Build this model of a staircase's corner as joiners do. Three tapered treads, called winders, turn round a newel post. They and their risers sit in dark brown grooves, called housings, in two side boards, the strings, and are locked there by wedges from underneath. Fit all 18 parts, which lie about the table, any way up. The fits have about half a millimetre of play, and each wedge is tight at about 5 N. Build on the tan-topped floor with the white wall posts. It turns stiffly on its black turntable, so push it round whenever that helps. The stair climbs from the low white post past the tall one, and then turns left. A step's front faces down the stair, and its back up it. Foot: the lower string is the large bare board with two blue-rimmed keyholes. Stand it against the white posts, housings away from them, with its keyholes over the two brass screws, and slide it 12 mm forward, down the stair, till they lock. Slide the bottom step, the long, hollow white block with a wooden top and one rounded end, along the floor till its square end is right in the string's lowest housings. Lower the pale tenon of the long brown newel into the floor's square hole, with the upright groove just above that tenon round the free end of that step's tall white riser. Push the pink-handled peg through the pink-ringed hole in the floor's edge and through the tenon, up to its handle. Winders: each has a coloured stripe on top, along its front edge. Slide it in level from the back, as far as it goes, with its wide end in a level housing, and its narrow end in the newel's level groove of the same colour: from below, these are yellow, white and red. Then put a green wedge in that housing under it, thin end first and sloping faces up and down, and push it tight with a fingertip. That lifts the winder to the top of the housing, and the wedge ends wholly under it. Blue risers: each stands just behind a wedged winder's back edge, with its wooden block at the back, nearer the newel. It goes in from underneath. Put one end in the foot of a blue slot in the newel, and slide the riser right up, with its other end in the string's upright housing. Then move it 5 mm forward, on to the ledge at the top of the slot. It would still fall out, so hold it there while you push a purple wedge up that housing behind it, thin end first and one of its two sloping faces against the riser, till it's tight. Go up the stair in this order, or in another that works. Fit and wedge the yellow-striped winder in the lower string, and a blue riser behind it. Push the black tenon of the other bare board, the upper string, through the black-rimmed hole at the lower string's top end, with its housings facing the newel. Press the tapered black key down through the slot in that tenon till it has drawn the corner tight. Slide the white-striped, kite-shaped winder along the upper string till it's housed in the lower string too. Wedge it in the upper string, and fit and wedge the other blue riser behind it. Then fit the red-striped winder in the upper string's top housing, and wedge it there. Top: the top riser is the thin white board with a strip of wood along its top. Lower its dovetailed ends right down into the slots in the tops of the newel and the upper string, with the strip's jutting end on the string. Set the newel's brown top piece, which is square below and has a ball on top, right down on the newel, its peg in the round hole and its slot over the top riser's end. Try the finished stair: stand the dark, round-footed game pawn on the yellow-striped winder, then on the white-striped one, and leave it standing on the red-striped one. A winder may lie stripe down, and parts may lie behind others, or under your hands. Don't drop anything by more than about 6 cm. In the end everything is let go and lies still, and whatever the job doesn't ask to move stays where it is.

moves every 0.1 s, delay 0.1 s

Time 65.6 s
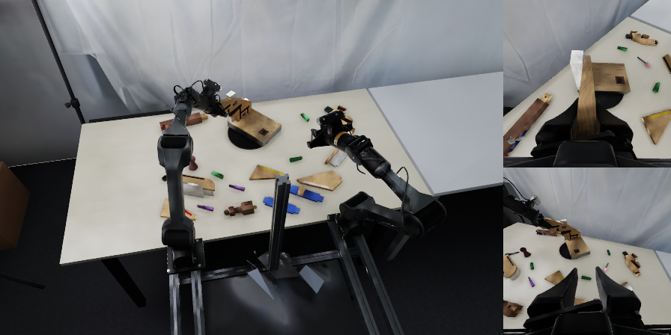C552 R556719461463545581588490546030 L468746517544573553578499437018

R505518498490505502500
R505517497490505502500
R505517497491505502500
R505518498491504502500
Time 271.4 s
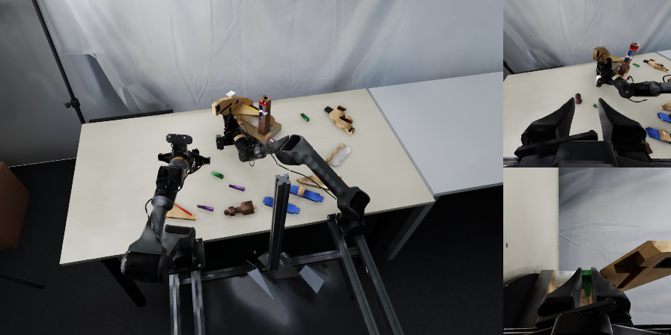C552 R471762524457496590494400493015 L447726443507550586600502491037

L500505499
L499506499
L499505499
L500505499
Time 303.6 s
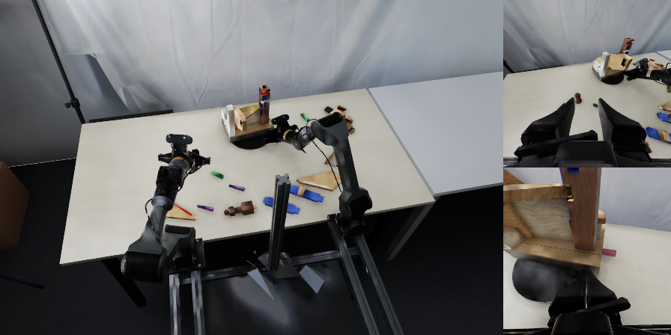C552 R520783523452549573584500555000 L447726443507551586600501491037

R510475523507505506500 L500504499
R510475522507505506500 L500504499
R510475522507505506500 L500504499
R510476522507505506500 L499504499
R510475522507505506500 L499504499
R510475522507505506500 L499504499
R510476522507505506500 L500504499
R510476522507505506500 L500504499
R510475522507505506500 L500504499
R510475522507505506500 L499504499
R510475522507505506500 L499504499
R510475522507505506500 L499504499
R510475522507505506500 L500504499
R510475522507505506500 L500504499
R510476522507505506500 L500504499
R510476522507505506500 L499504499
R510475522507505506500 L499504499
R510475522507505506500 L499504499
R511486511504504503500 L500504499
R511494501501502500500 L500504499
R512500494500501499500 L500504499
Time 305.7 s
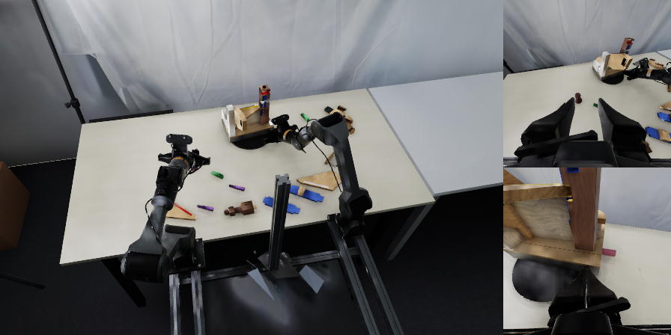C552 R521782523453549573584500554000 L447726443507551586600502491037

R510503492499501498500 L499504500
R508501486 L499503500
R508497485 L500503500
R508493485 L500503500
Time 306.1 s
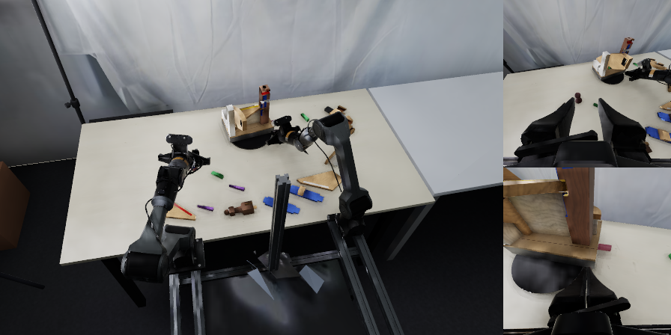C552 R524783520454551573584499554000 L447726443507551586600502491037

R506492487 L500503500
R505493489 L500503500
R504494491500500501500 L499503500
R504494491 L500503500
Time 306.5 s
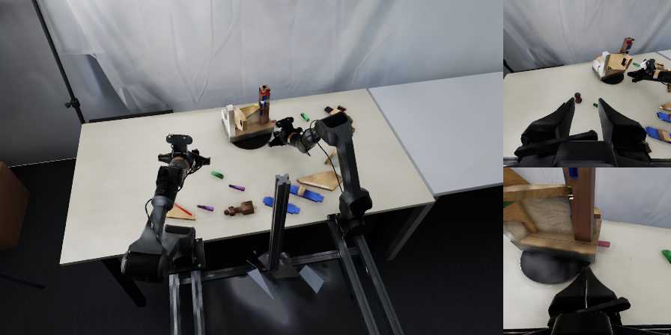C552 R525781516454551573584499554000 L447726443507551586600501491037

R504494491 L500503500
R504494491 L500503500
R503495493 L500503500
R502497495 L500503500
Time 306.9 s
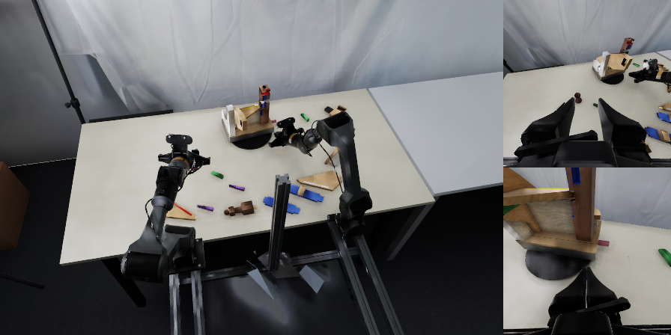C552 R526779514454551573584499554000 L447726443507551586600501492037

R501498496 L500503500
R501499497 L500503500
R501498497 L500503500
R501498498 L500503500
R501499498 L500503500
R501499498 L500503500
R501499498 L500503500
R501499498 L500503500
R501499498 L500503500
R501499498 L500503500
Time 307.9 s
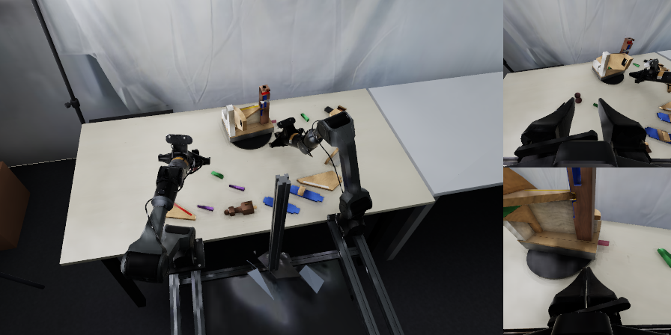C552 R526779514454551573584499554000 L447726443507551586600501492037

R501499499 L500503500
L500503500
L500503500
L500503500
L500502500
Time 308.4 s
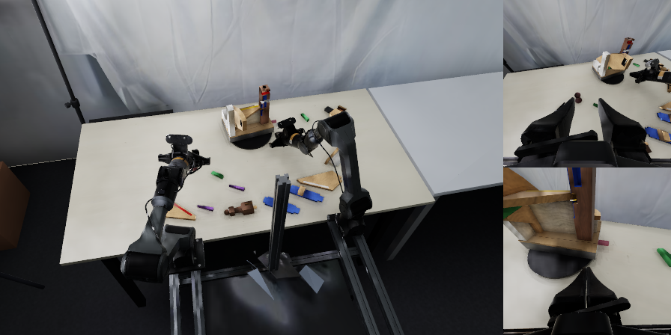C552 R527779513454550573584500554000 L447726443507551586600501492037

hold
hold
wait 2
R496498490499496495540 L503503503497499496500
R491496481499493491540 L507506505494498492500
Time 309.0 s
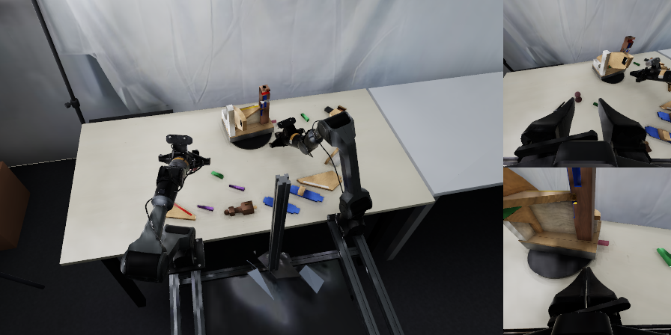C552 R527779513454550573584500554006 L447727443507552585600501492037

R487495469499488486532 L511509508490496487500
R485497461498486482513 L515509510489494483500
R490501470498489485500 L512504508492495486500
R493501469499489485500 L513505507491494486500
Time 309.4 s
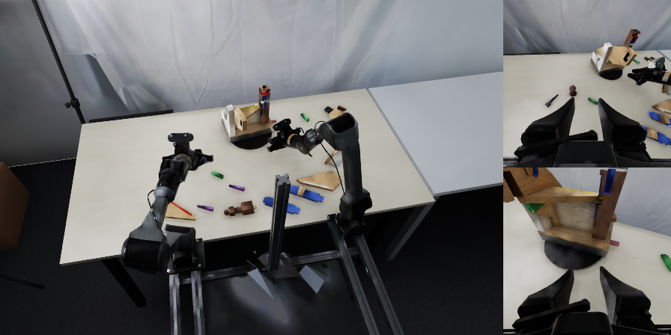C552 R522775504452556567577490563044 L450732445509561579599489497037

R494500465499487483500 L515507508490493485500
R495501472499490486500 L512505506492494488500
R496501469498489486500 L513506506491494488500
R497501464498487485500 L514507507490493487500
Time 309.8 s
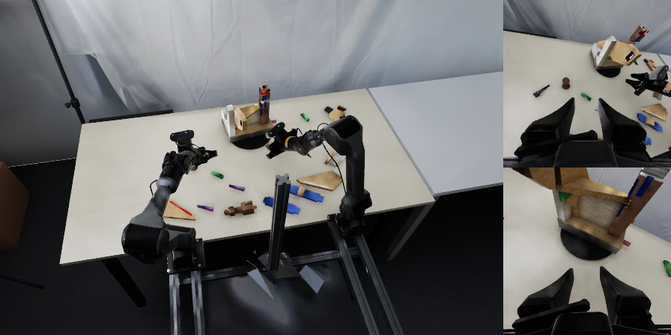C552 R520774494453564561566479572044 L454736447513569571597476506037

R498502469498489487500 L513505506492494489500
R500502466499488486500 L514506506490493488500
R503501462499486484500 L516509507488491487500
R503502470499489487500 L514505505491493489500
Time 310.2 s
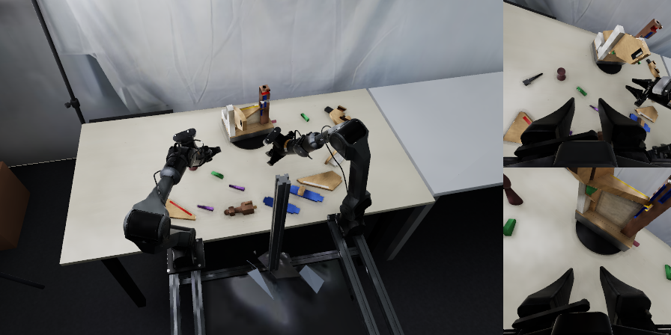C552 R519772483454571554552472581044 L458741449516577562592466518037

R506502468500488486500 L515508505490492489500
R509501464500487484500 L517510505488491488500
R508502472500490487500 L514507504491493490500
R511502472500489485500 L515508504490491490500
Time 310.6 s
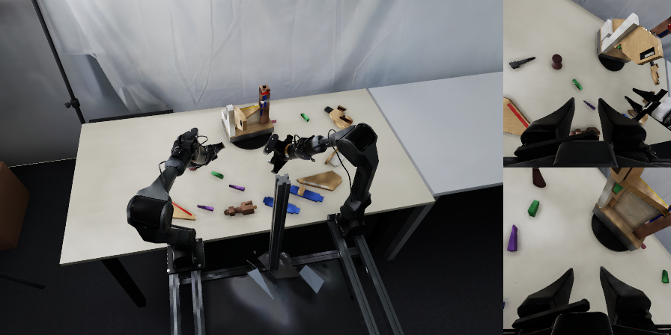C552 R520771472457576549537465586044 L462746450519583553586460532037

R514501468500487484500 L518510504488490490500
R519500462500485481500 L521514504484488489500
R522501460500484480500 L522516503483487488500
R525502460500484480500 L523517502483486489500
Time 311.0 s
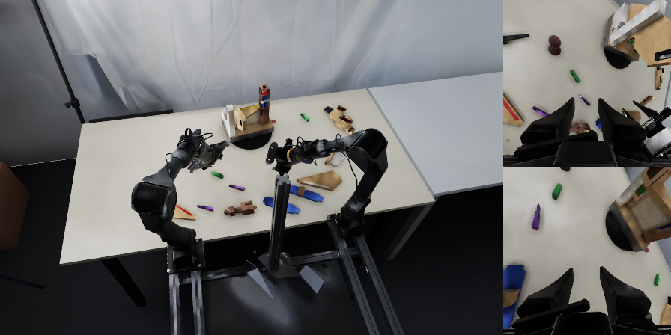C552 R524769461463582544516459590044 L467751451521589541578459548037

R527502460501483480500 L523517502483485490500
R529503461501482480500 L523517501482485491500
R531503463501482480500 L523517500482485492500
R534503465501482480500 L523518498482485493500
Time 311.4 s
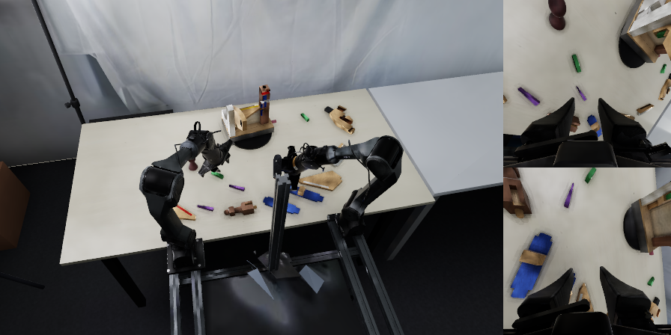C552 R531769450470587539494457590044 L473758451523593528566464566037

R535503467501482480500 L523518497482485493500
R537503469501482480500 L523519496481484494500
R539503470501482480500 L523519495481484495500
R541503473501482480500 L523519495482484497500
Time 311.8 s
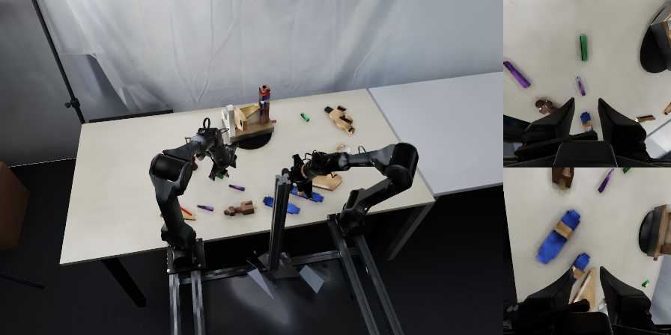C552 R543768438480591535465460585044 L480767450524597510550479584037

R542504475501482479500 L522519493481484497500
R535503483501482479500 L521521493483486498500
R527503490501482479500 L520522493485487499500
R513502501501482480500 L517522494490491499500
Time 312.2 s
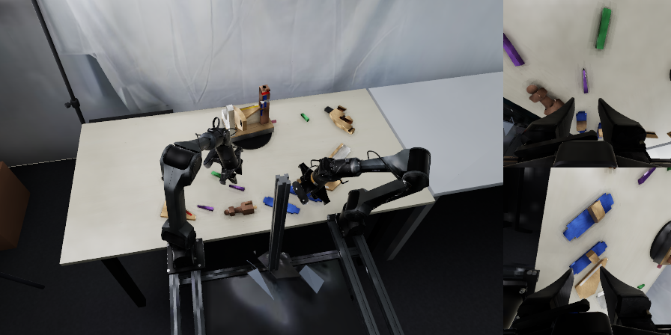C552 R553769431491594533442468575044 L486775448524597495535496594037

R502501507502482480500 L514520496495495498500
R493500512502481481500 L510511500499497498500
R490502513501481481500 L506505501
R490504513500481480500 L504501501
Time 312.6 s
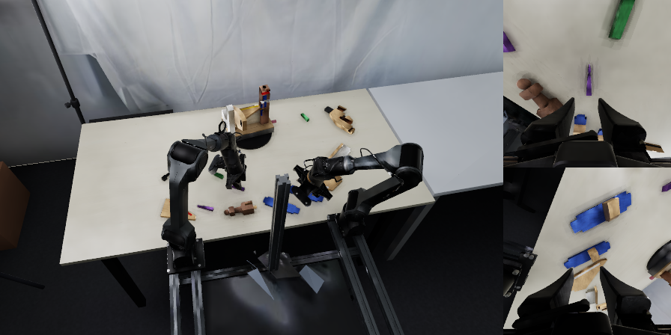C552 R551769434501594534423479561044 L489780446524597491532501595037

R491506513500481480500 L503500500
R493508514500484482500 L503499500
R496510512500488485500 L502499500
R498510511500491488500 L502499500
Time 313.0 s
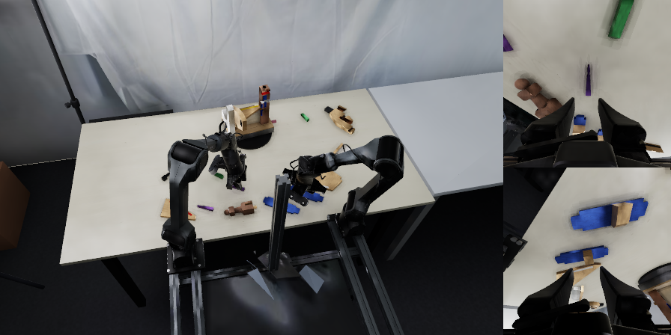C552 R548772438511593534411494545044 L489780446524597491532501595037

R500509509500494492500 L502499500
R500509507500496495500 L502499500
R501509506501498497500 L502499500
R502509505500499497500 L502499500
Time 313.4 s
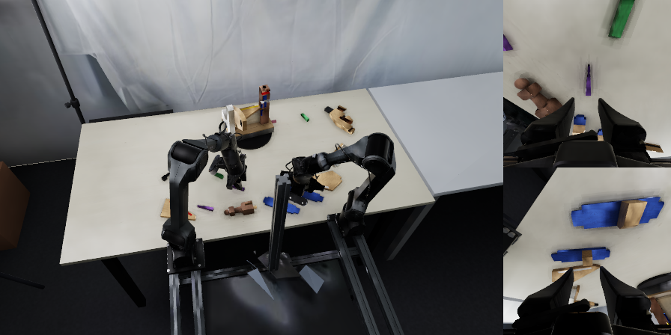C552 R547775440514593535409498541044 L490780446524597491531501595037

R504510505500499497500
R506509504500500496500
R506507502500500496500
R505504501500500496500
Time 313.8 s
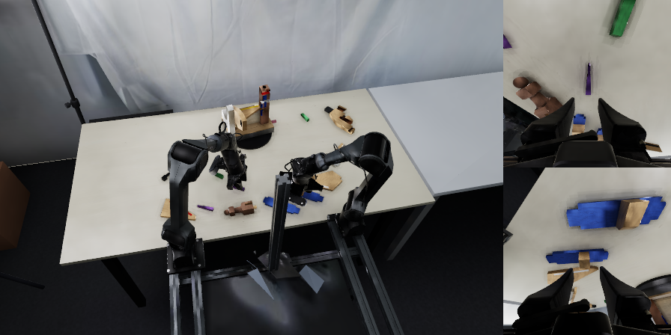C552 R547777441513593536408497540044 L490781446525597491531501595037

R505503501500500497500
R505503501500500497500
R505503501500500497500
R505502501500500496500
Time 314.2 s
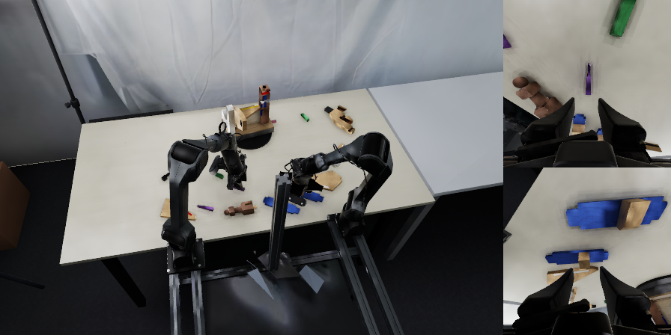C552 R547777441513593536408497540044 L490781446525596491530501595037

R505502501500500496500
R505502501500501496500
R505502501500501496500
R505502501500500497500
R505502501500500497500
R505502501500500496500
R505502501500500496500
R505502501500500497500
R505502501500500497500
R505502501500500497500
R505502501500500497500
R505502501500500496500
R505502500500500497500
R504501500
R504501500
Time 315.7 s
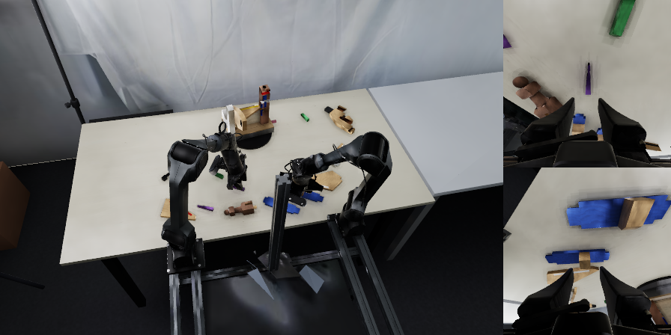C552 R547777441514592536408498539044 L490780446525596491530501595037

R503501500
R503500500
R503500500
R503501500
R504507503 L501507501
R505513505 L503513501
R505516507 L504517500
R503515506 L504519499
R503513505 L503517498
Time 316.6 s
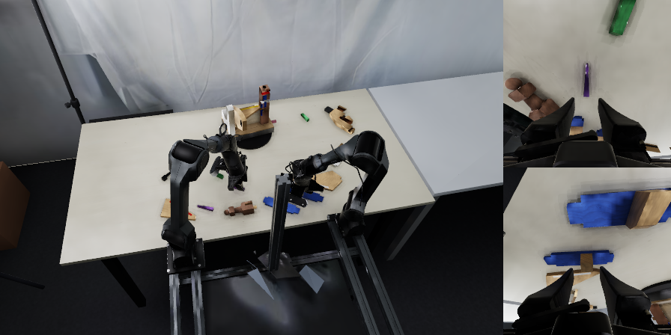C552 R548781443515592536408499540044 L491784447525596492530500596037

R503511504 L503515499
R503509503499501498500 L502513499
R503508503 L503512498
R503509503 L502512498
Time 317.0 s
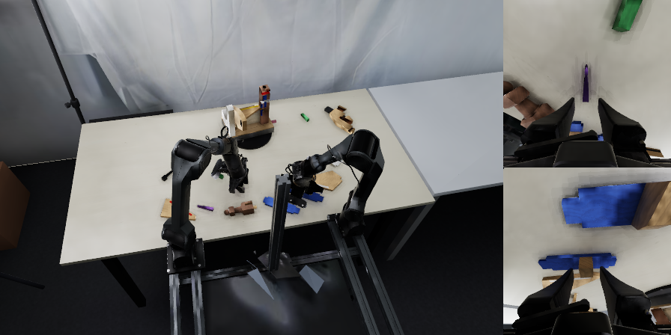C552 R549784444515592535408500540044 L492787447525596493530500596037

R502509503 L502513498
R502507502 L502510498
R502504501 L501507498
R502502500 L500505498
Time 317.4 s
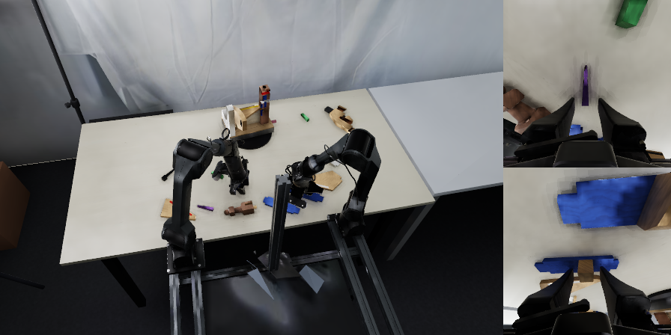C552 R549786445515592535408500540044 L492789447525596493530500596037

R502501500 L500505498
R502501500 L500505498
R502501500 L500505498
R502501500 L500505497
R502501500 L500505497
R502501500 L500504498
R502501500 L500504498
L500504498
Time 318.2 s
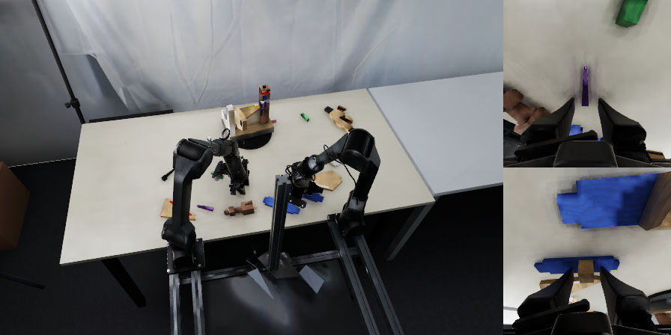C552 R550787445516592535408501540044 L492789447526596493530499595037

L500504498
L500504498
L500504498
L500503498
L500503498
L500503498
L500503498
L500503498
L500503498
L500503498
L500503498
L500503498
L500503498
L500503498
L500503498
L500503498
R500500500500500500466 L500503498499501501463
R500500500500500500466 L500503498499501501463
R500500500500500500480 L499503497499501501479
R500500500500500500489 L498503495498501501490
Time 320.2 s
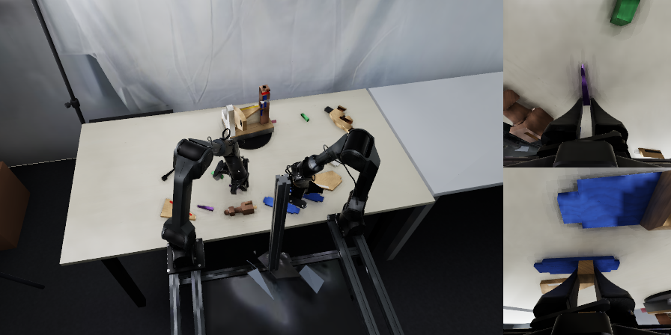C552 R550787445516592535408501540022 L493789448526596494530498595011

R500500500500500500489 L498504495498501501490
R500500500500500500489 L498504495498501501490
R500489501 L497492498499501501490
R500479501500501500490 L496480500500501501490
R492472505500506505490 L489477510505503502490
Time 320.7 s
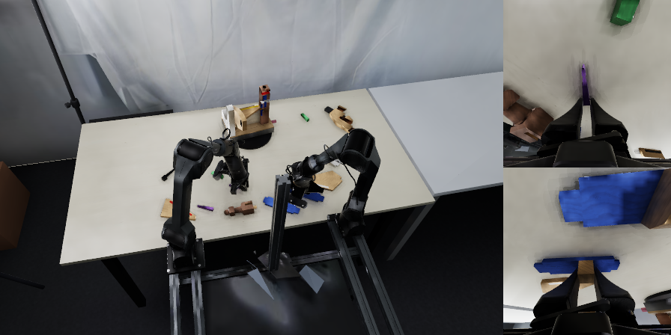C552 R550786445517592535409502540022 L493789447526596494530498595011

R481470508501510511490 L484474522511506504490
R473471511501513516490 L478479534517508505490
R470473514501514518490 L474483540520509507490
R477480510501510514490 L480487533516507505490
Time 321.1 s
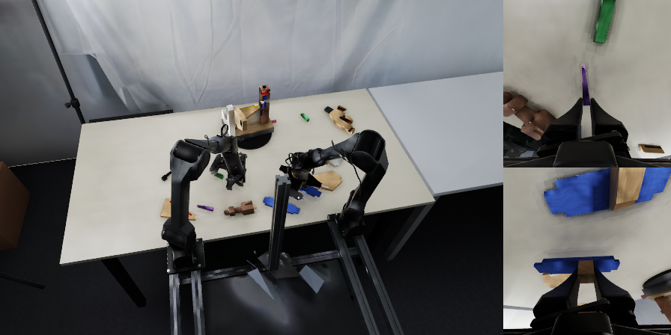C552 R545777448511593534415491553022 L487784453520598502538490592010

R477479511501510515490 L480486536517508505490
R475475514502512517490 L478485539519509506490
R479479511501510514490 L483486533516507504491
R477476513502511516490 L481486536518508505490
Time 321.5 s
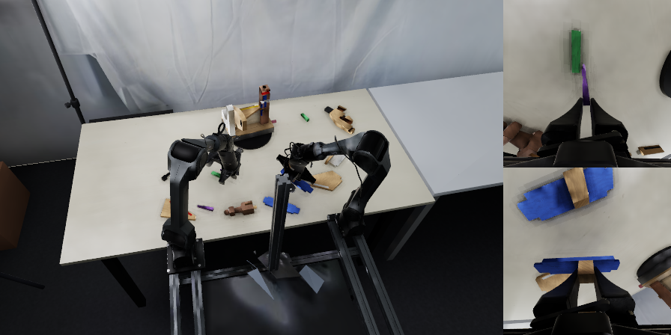C552 R540771452503594534424480561022 L481783462515598515547479586010

R475472516502513518490 L478486538520509507490
R472473522503516521490 L475485542522511508491
R471476526504516523490 L474485542522512509491
R471485529505516523490 L476484540522512510491
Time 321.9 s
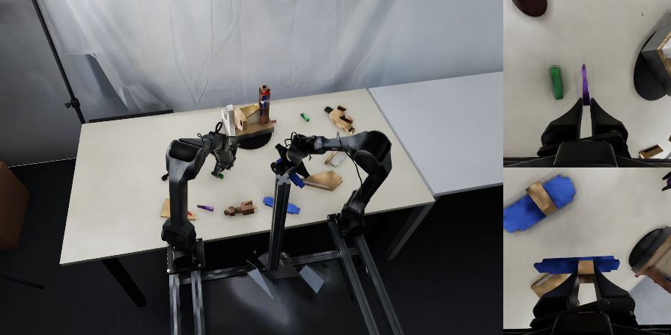C552 R535766458494593537439467572022 L475782473511594532557467575010

R470491532505516523490 L477483538522513510491
R470494533505517523490 L479483536521514510491
R470494535505516523490 L481482534520514510491
R471493535505515524490 L484481532520515509491
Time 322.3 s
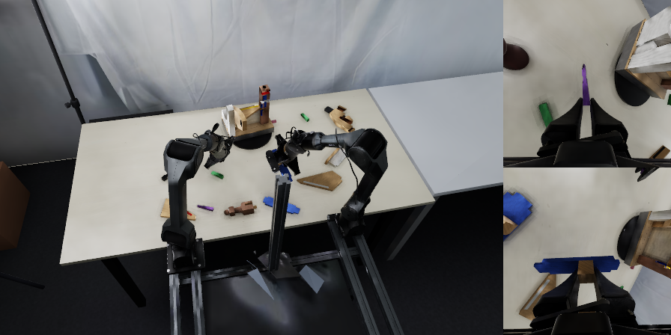C552 R528766467483589542463454581022 L468778484508586550571459558010

R472492535505514524490 L486481530519515509491
R473491534504514524490 L488481528519516510491
R474491533503513525490 L490481526518516510491
R475490532502513525490 L493481523518517510491
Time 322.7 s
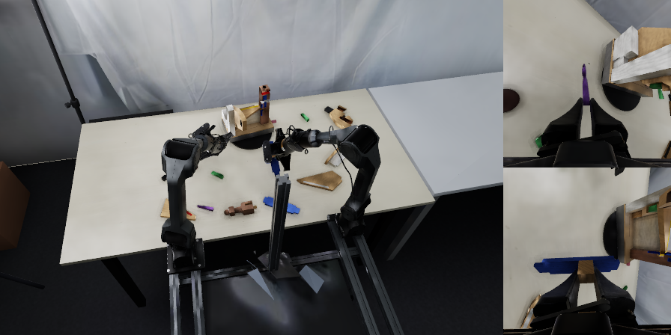C552 R522768477472583548487447584022 L465774493511576564583457537010

R475489532502513525490 L496480521518517509491
R476488532501513526490 L498480518518517509491
R478487532501513527490 L499480516518518509491
R480486532501512527490 L501480514517517508491
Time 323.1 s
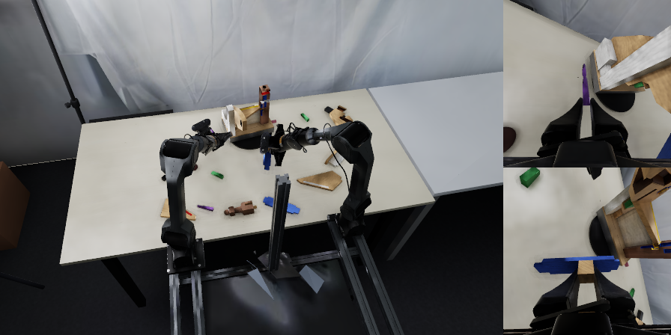C552 R518769484463577552509447585022 L464771497517567573591461515010

R482485532500512527490 L503479512516518507491
R482484531499511528490 L506480508516519508491
R483484530499509527490 L507481505516519507491
R484484528500508527490 L509482502516520507491
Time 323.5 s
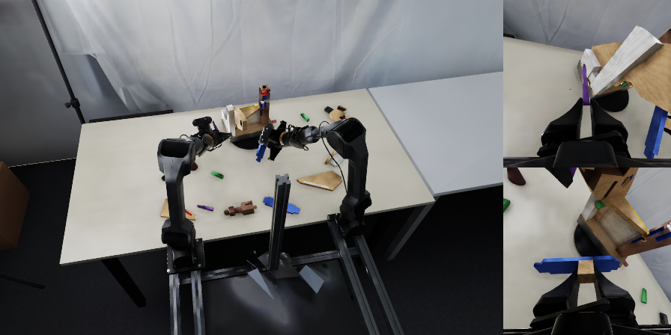C552 R515769494454568557535455582022 L466766501527556578594467491010

R485483526499508527490 L510482500515520507491
R486483525499508527490 L511484497515520506491
R487482524498508528490 L512486494514521506491
R489481523498507528490 L513496491514521504491
